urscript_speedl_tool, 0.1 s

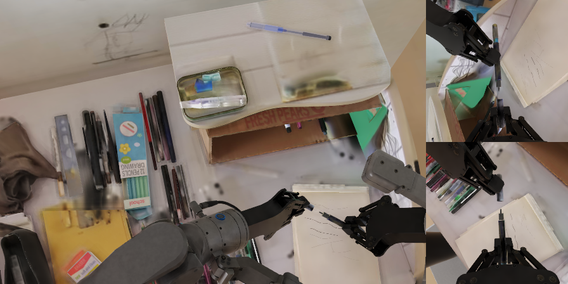R 211 803 153, -61 78 14, 42 17 89, 7. L 135 794 182, 75 55 37, -37 81 -46, 10. Camera 905, 0 94 34, 100 0 0

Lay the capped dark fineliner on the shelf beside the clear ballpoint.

speedl(in_tool([0.013, 0.002, 0.009, 0.00, 0.00, 0.00]), a=5) # right
rq_move(255) # right
speedl(in_tool([0.013, -0.002, 0.006, 0.00, 0.00, 0.00]), a=5) # left
rq_move(255) # left
